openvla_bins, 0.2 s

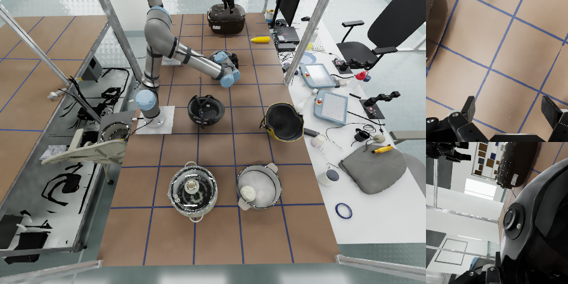R 34 -634 1254, -34 -72 61, 31 53 79, 24. L 123 -1023 1325, 16 43 89, 44 77 -46, 87. Camera 993, -1 -49 -87

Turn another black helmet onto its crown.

128 128 128 128 128 128 1 128 128 128 128 128 128 254
